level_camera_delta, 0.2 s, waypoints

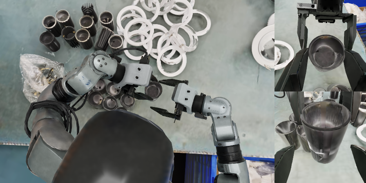R 61 618 120, -88 37 29, 32 2 95, 75. L 40 577 128, 79 57 -23, -28 -1 -96, 46. Camera 734, 0 98 21, 100 0 0

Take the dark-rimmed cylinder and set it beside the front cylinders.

R489504503500500500499 L500500500500499500484
